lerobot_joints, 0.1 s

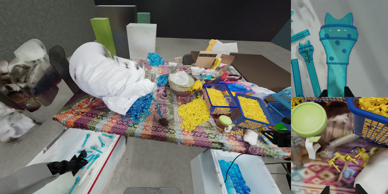R joints 45 -43 -46 117 -47 -50 15, 391 -597 194, 71 0 -71, 0 -100 0, 22. L joints 25 83 -87 -92 50 -2 12, 312 493 -125, 34 -34 -88, -71 -70 0, 15. Torso joints -371. Base. Camera 161 59 715, 69 0 -72, 0 -100 0
{"right_j1.pos": 44.5, "right_j2.pos": -42.7, "right_j3.pos": -45.6, "right_j4.pos": 116.9, "right_j5.pos": -46.6, "right_j6.pos": -50.3, "right_j7.pos": 15.2, "right_grip.pos": 25, "left_j1.pos": 25.2, "left_j2.pos": 82.9, "left_j3.pos": -87.1, "left_j4.pos": -92.0, "left_j5.pos": 49.8, "left_j6.pos": -1.6, "left_j7.pos": 12.2, "left_grip.pos": 16, "t1.pos": -371.1, "forward.pos": 0.0, "left.pos": 0.0, "turn_left.pos": 0.0}

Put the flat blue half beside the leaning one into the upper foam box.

{"right_j1.pos": 44.5, "right_j2.pos": -42.7, "right_j3.pos": -45.6, "right_j4.pos": 116.9, "right_j5.pos": -46.6, "right_j6.pos": -50.3, "right_j7.pos": 15.2, "right_grip.pos": 24, "left_j1.pos": 24.3, "left_j2.pos": 79.9, "left_j3.pos": -87.5, "left_j4.pos": -87.3, "left_j5.pos": 49.5, "left_j6.pos": -3.6, "left_j7.pos": 12.0, "left_grip.pos": 0, "t1.pos": -371.1, "forward.pos": 0.0, "left.pos": 0.0, "turn_left.pos": 0.0}
